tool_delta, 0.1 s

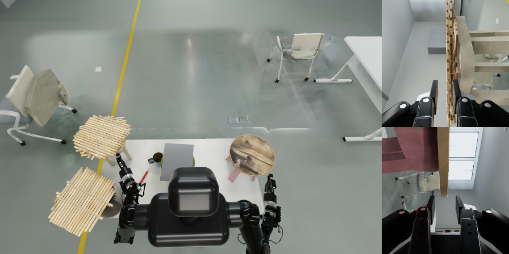R 524 1181 357, 23 0 97, 0 -100 0, 31. L -454 1155 483, -50 0 87, -1 100 0, 22. Camera 1431, 1 85 52, 100 -2 0

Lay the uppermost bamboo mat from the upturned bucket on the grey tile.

R500500500500500500501 L500501498499500500501
